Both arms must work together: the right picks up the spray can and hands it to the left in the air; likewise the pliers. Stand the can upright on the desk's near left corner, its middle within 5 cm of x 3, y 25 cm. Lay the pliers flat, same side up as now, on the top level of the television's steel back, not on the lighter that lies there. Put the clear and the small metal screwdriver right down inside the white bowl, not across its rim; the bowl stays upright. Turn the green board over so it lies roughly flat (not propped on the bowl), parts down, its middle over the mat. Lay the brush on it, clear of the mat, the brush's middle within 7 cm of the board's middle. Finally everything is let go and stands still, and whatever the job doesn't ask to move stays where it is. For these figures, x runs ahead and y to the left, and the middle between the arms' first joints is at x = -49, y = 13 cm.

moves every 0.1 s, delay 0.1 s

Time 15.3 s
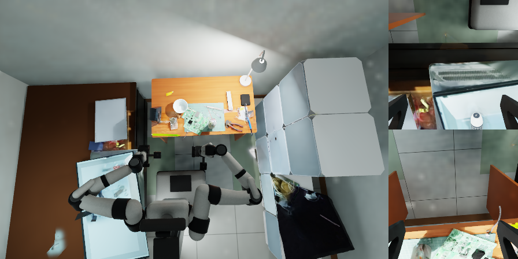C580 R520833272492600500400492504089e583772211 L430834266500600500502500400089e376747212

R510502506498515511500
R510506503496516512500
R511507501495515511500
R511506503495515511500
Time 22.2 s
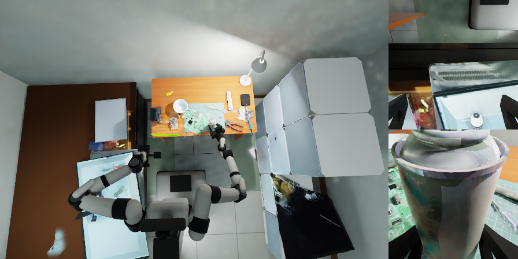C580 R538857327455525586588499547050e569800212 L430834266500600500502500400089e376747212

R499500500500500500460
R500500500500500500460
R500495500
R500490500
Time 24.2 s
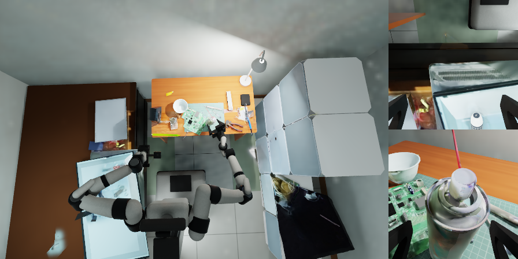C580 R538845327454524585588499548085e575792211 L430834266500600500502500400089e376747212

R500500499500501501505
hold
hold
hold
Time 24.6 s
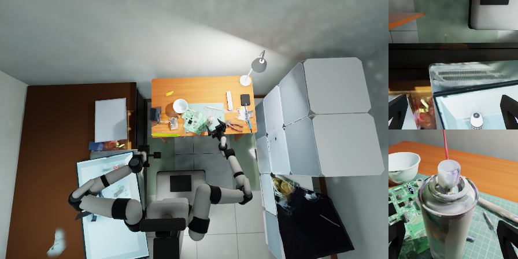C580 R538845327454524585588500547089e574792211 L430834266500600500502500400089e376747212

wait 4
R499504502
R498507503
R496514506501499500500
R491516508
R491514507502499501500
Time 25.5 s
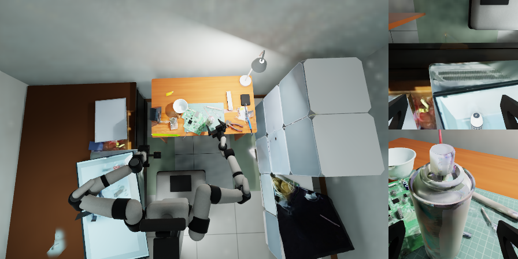C580 R538851328455525586589499546089e572795212 L430834266500600500502500400089e376747212

R491509506
R493507507
R493506506
R494502506
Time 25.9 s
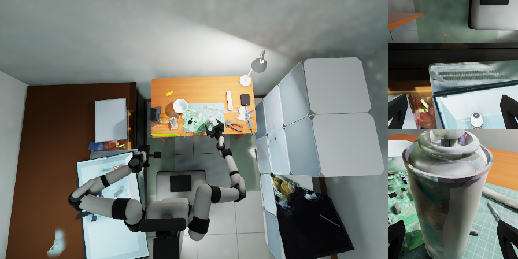C580 R536856329456524586589499546089e568800213 L430834266500600500502500400089e376747212

R495501506
R496501505
R495501505
R495500504
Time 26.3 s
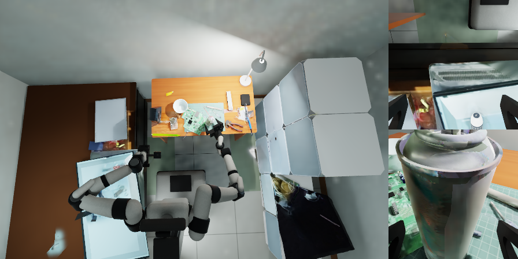C580 R535857331456523586589499546089e566802214 L430834266500600500502500400089e376747212

R496500504
R496500504
R497499504501499501460
R497498503501499501460
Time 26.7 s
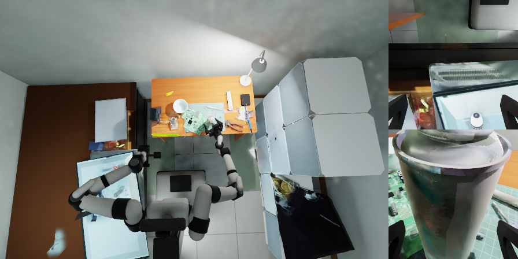C580 R534857332455523587589499546075e565803215 L430834266500600500502500400089e376747212

R498499502500499500460
R498499502500499500460
R498499502500499500460
R498499501500499500460
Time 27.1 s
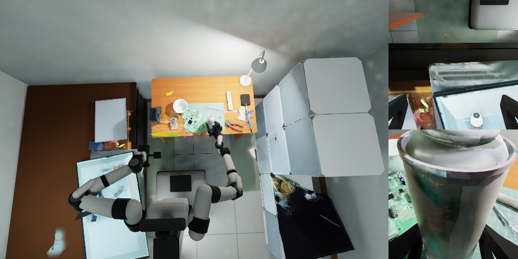C580 R534857332455522587589500546051e565803215 L430834266500600500502500400089e376747212

R498498501500499500460
R498498501
hold
hold
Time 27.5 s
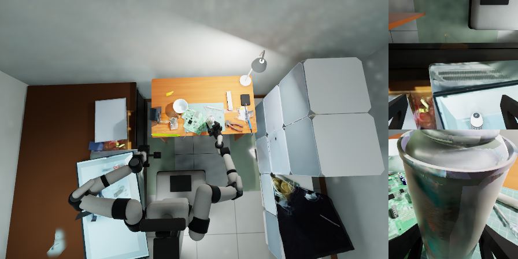C580 R534857332455523586589500547051e565803215 L430834266500600500502500400089e376747212

hold
R500494501
R500489501
R500478501500500499490
R503471500499500499490
R505475500
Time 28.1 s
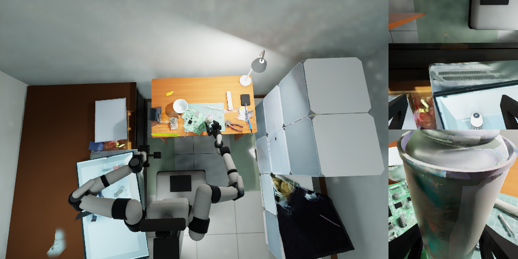C580 R532850332453523585588501548051e567800215 L430834266500600500502500400089e376747212

R504484500499501498490
R503496498
R502498499
hold
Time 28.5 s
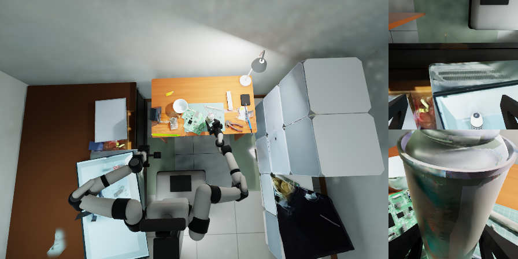C580 R533846332453525585588500548051e570796214 L430834266500600500502500400089e376747212

hold
hold
hold
hold
hold
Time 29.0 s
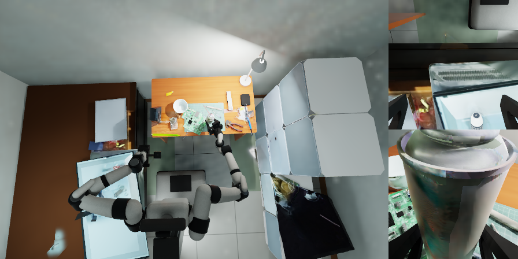C580 R533846332454525585588500548051e571796214 L430834266500600500502500400089e376747212

hold
hold
R477496490501492500490e503495500
R431488462501474500490e509484499
R399481433501460500490e513475498
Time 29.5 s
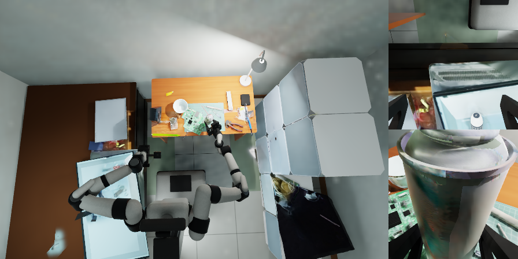C580 R521845326442525578580500560051e572793214 L430834266500600500502500400089e376747212

R420483436500466501490e511478498
R471492470500485500490e506488499
R501498496501497498490
R503499501
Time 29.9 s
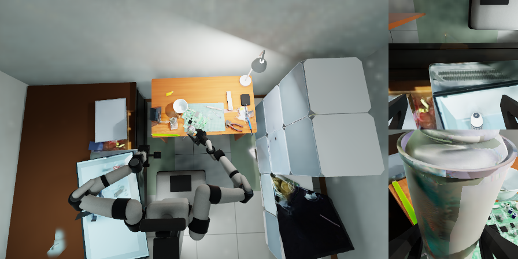C580 R501840310422525557559501580051e575788214 L430834266500600500502500400089e376747212

hold
hold
hold
L502500503e501501502
L506499511500502499500e503502508
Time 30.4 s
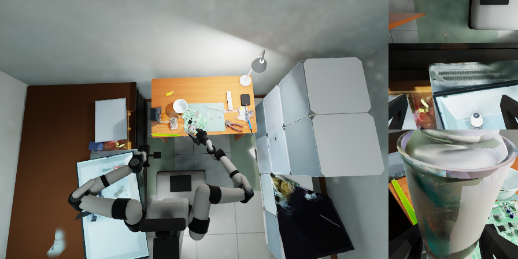C580 R501840310422525557559500581051e575787214 L430834266500600500502500400089e376747212

L512497522500505498500e506504515
L519492535501507497500e510504523
L528488544501510496500e515504530
L536482550501512495500e521502536
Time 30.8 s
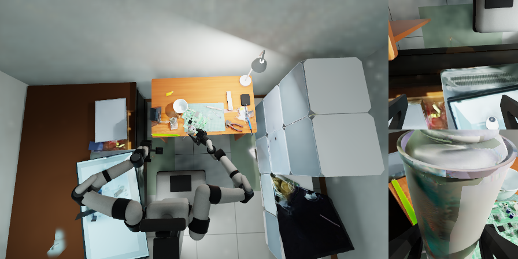C580 R501840310422525557559500581051e575787214 L436833278504600499494500400089e380749221

L544475553501513495500e527500539
L551468553501514496500e533497541
L558462549501515495500e538494541
L563457543500516495500e543490538
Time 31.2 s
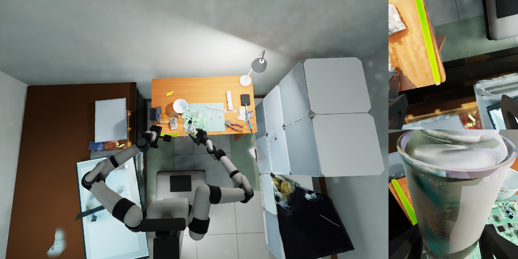C580 R501840310422525557559500581051e575787214 L454822300510599499476501403089e392748235

L565453536500516496500e547486534
L567452526499516497500e549484529
L566454517499516497500e550484524
L561458509499515498500e547484518
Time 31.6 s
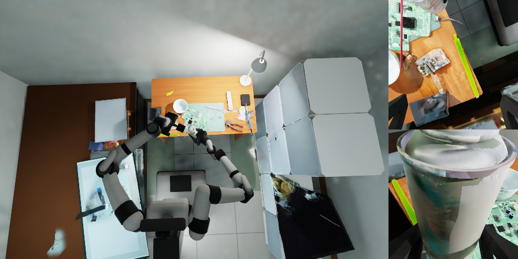C580 R501840310422525557559500581051e575787214 L479804312514599495456502410089e410743247

L553464502498513499500e543485512
L544470499498511499500e536487508
L533478497499508500500e527490505
L519487497499505500500e516494502
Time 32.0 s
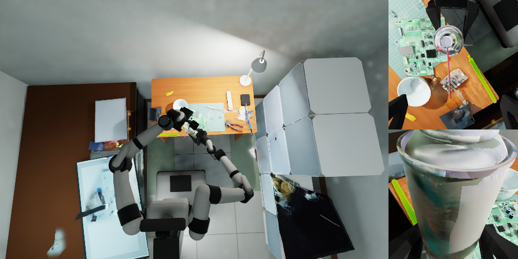C580 R501840310422525557559500581051e575787214 L496792313514599491443501418089e423738251

L508494498e507497501
L502498499
hold
hold
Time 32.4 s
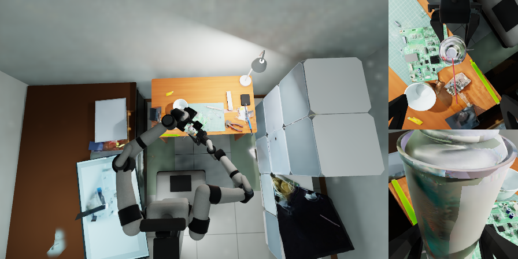C580 R501840310422525557559500581051e575787214 L498791312514598490441500419089e427738252

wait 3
L501504499
L501509499
L503521498
L504531497e505505501
L506538497e506507502
L508534497
L509531498
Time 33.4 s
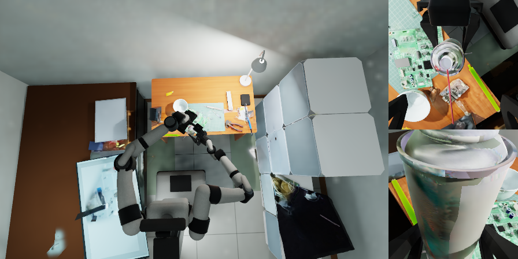C580 R501840310422525557559500581051e575787214 L500803311514598489442500419089e428741252

L507536497
L504525498
L504520499
L505521500
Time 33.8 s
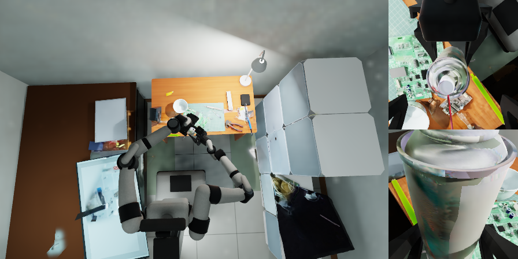C580 R501840310422525557559500581051e575787214 L501813310514598489441500419089e429745253

L505524499
L502517499
L502512500
L503512500
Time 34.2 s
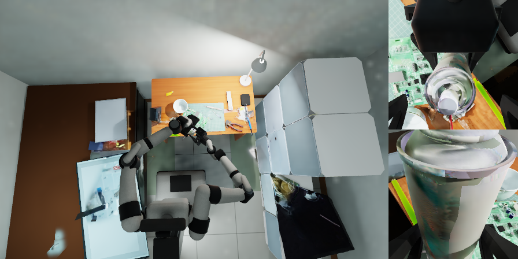C580 R501840310422525557559500581051e575787214 L502819309514598489441500419089e430748254

L503514499
L502513500
L501509501
L501508500
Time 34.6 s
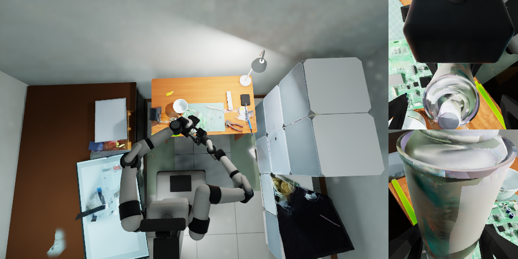C580 R501840310422525557559500581051e575787214 L503822309514598489441499419089e431749254

L502508500
L502509500
L502507500
L502507500
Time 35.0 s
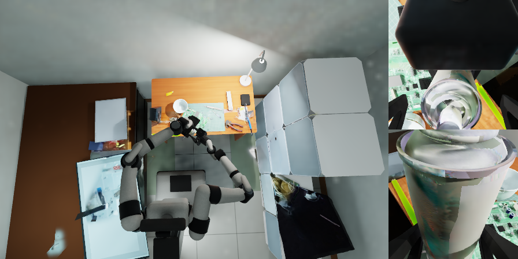C580 R501840310422525557559500581051e575787214 L503824309514598489441499419089e431750254

L502507501
L501506501501500500460
L501505500501500500460
L501504501501500500460
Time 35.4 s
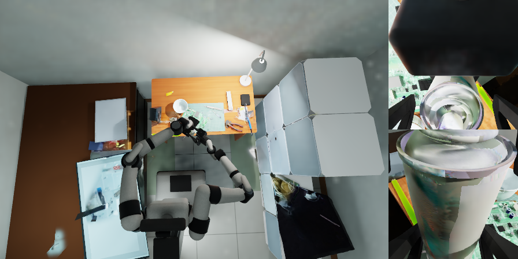C580 R501840310422525557559500581051e575787214 L503825309514598489441499419053e431751254

L501503500501500500460
L500503500500500500460
L500503500500500500460
L500503500500500500460
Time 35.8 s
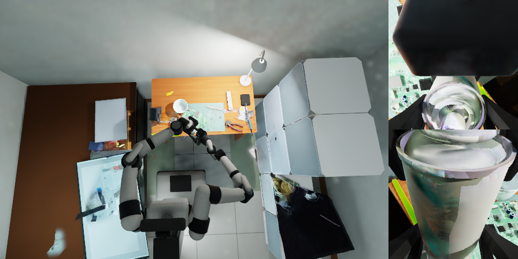C580 R501840310421525557558500581051e575787214 L504825309514598489441500419050e431751254

L500503500
hold
hold
hold
R499499500500500500540
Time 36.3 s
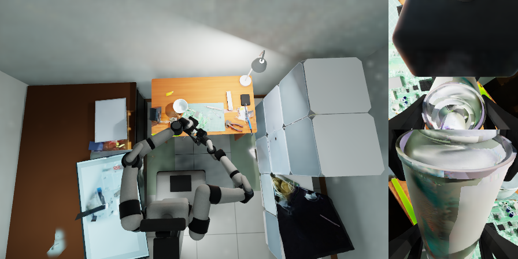C580 R501841310422525557559500581051e575787214 L504825309514598489441500419050e432751254

R499499500500500500540
R499499500500500501535
R500502499500500500514 L502496501
R500503499 L502495502
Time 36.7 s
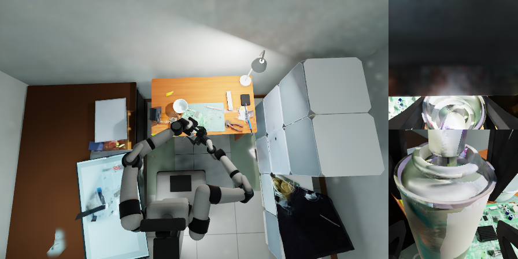C580 R501839310421524557558499581089e575787214 L503828308513598488441498419050e431752254

R500502499 L502495502
R500502499 L501496502
R500502499 L501497501
hold
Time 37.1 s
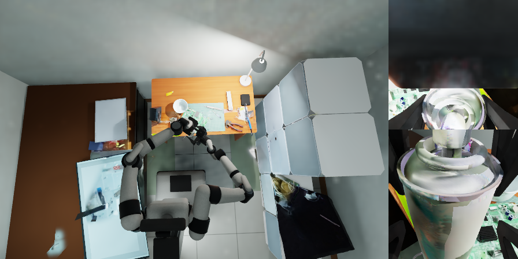C580 R501839310421524557558499581089e575787214 L503826309514598489441499419050e431752254

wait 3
L496500503
L491500506
L481501512
L472502518
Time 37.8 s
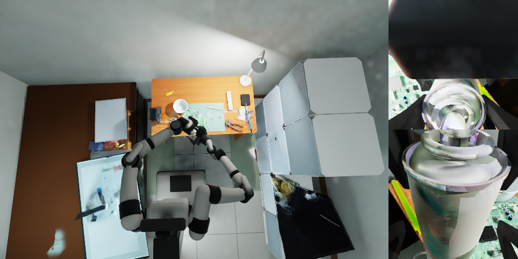C580 R501839310421524557558499581089e575787214 L502825311515598490440501420050e430751254

L465503519
L464504514499501501490
L464505507499504501490
L462505503499505501490
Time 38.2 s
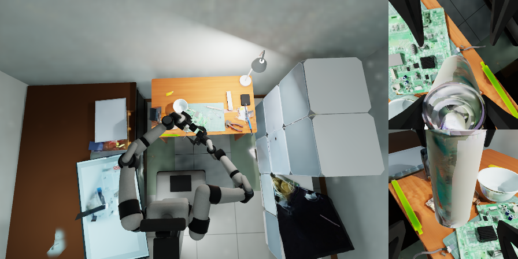C580 R501839310421524557558499581089e575787214 L490825318515598491438502421050e426751254

L460506501498505501490
L459505501498505502490
L461505500498506501490
L461505500499506501490
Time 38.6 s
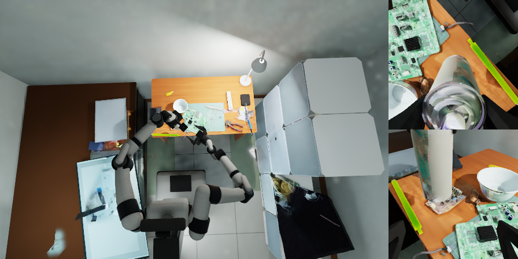C580 R501840310421524557558499581089e575787214 L476825319514598489431502427050e419751252

L459506500499505502490
L460507499498505502490
L462509499498505501490
L462512499499505501490
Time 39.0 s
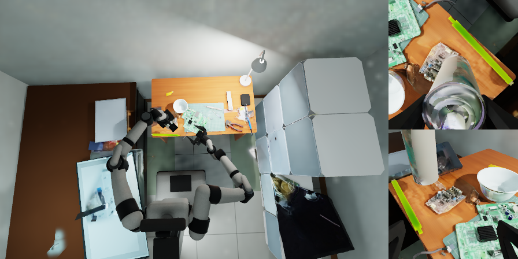C580 R501840310421524557558499581089e575787214 L462826320513599489425502433050e414751250

L468520498498503501490
L476524497
L485522496
L492519497
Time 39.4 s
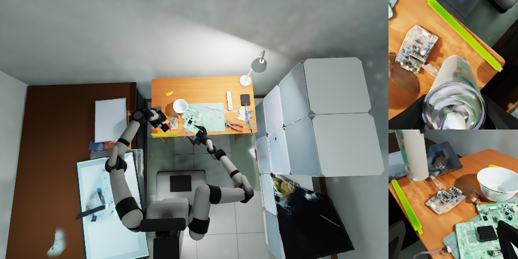C580 R501840310421524557558499581089e575787214 L451834320511598487424500435050e412754250

L496516498
L497515498
L500513498
L500511498
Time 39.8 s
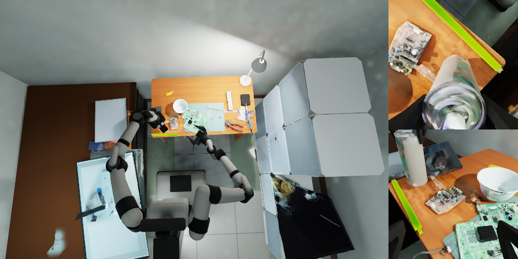C580 R501840310421524557558499581089e575787214 L449838320511599487424500435050e412757250

L501509498
L501508498
L501508498
L501508498
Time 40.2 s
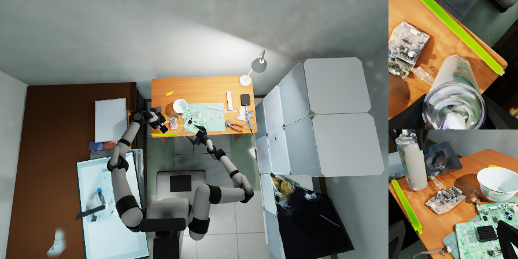C580 R501840310421524557558499581089e575787214 L449840320511599487424500435050e412758250

L501507498
L501507498
L501508498
L501506498
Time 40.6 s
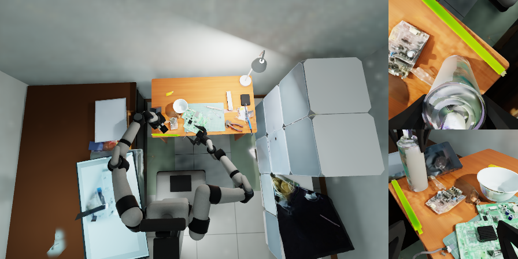C580 R501840310421524557558499581089e575787214 L449841320511599487424500435050e413759251

L501504497
L501503498
L500504498
L501503498
L500503498
L500502498
L500502499
L500502499
hold
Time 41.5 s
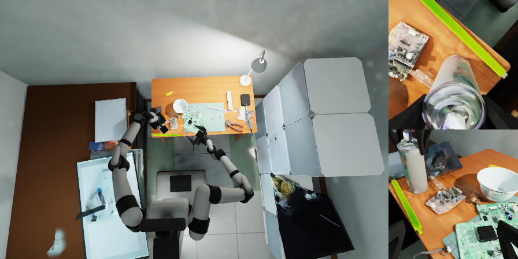C580 R501840310421524557558499581089e575787214 L449843320511598487424500435050e413759251

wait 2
R502500502e500500500
R506499507502498497500e499502502
R513498516505495492500e498504503
R520498524507493488500e496506505
R529500528506493485500e495507507
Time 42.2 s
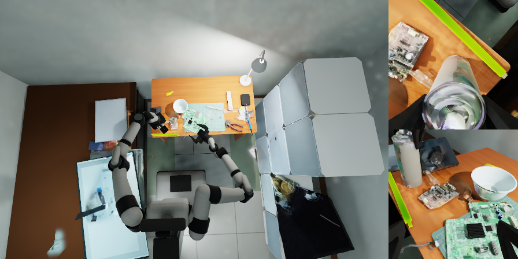C580 R507840315421529554553488584089e574788215 L449843320511598487424500435050e413759251

R539502530504494482500e494508507
R552501533502496481500e494509508
R564504530498498481500e493509508
R574508523494501481500e492510508
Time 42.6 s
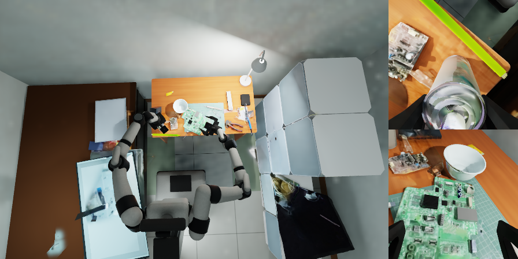C580 R529841328428549550541472587089e572792217 L449843320511598487424500435050e413759251

R581507516491505483500e492509507
R583508506488508487500e492509506
R581512494485510491500e492509506
R574512484484511495500e492508505
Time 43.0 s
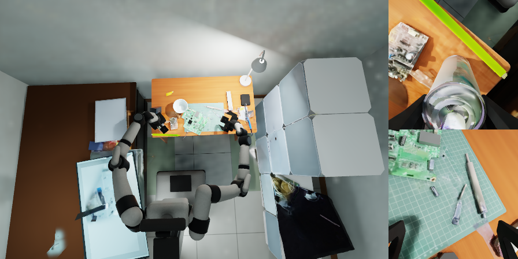C580 R560844331444569547543475587089e570794220 L449843320511598487424500435050e413759251

R563512477484511498500e493508504
R550512473485511501500e493507503
R537512474487510503500e494506503
R525509478490507504500e495504503
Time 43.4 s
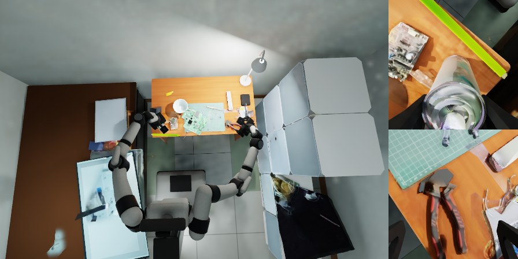C580 R588848320455580538557493582089e567797221 L449843320511598487424500435050e413759251

R512508486493504504500e497502502
R502502496497502502500e498501502
hold
R498497501
